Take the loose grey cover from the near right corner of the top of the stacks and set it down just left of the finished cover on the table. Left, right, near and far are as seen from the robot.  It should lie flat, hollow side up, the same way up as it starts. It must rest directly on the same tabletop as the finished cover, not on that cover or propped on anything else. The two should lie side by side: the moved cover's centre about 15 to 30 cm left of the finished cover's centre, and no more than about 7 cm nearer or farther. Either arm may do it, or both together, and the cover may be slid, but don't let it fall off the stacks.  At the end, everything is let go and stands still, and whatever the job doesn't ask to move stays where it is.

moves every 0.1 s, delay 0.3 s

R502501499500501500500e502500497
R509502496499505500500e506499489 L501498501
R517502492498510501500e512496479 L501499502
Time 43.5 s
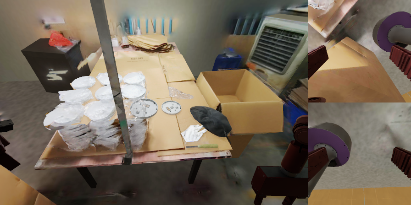C541 R606660293500596472600500497092e667621256 L405594304504600501577497436092e340578283 E500540

R526502489498514500500e517493469
R536501486498518500500e522488460
R544498484499521499500e525480452
R553494482499524497500e528471448
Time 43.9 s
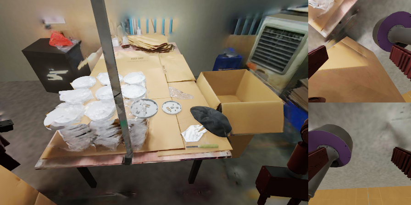C541 R611661292496596472599501488092e671619250 L405594304504600500577497436092e340578283 E500540

R559488482499525495500e528461445
R566480482501526493500e527449446
R569470484502525491500e524438448
R570459488503524488500e520426456
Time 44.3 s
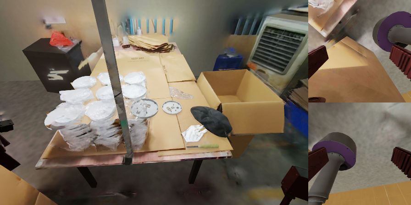C541 R630659286489596474590499457092e681609230 L405594304504600500577497436092e340578283 E500540

R566448497505522486500e515414466
R558439506506518485500e509406480
R545431517507513484500e502398495
R528427530508508483500e493399512
